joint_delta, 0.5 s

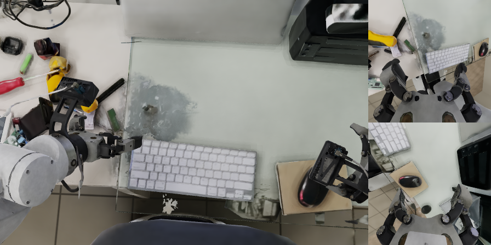R joints -117 -24 136 -139 -17 -40 76, 314 -300 162, 42 29 -86, 88 -34 32, 120. L joints 78 -54 -80 -139 40 34 -87, 338 145 130, 43 -41 -81, -21 -91 35, 120. Camera 196 -6 915, 22 1 -98, 6 -100 0

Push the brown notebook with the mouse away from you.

R396520486462382421449500 L398502647586448586497500
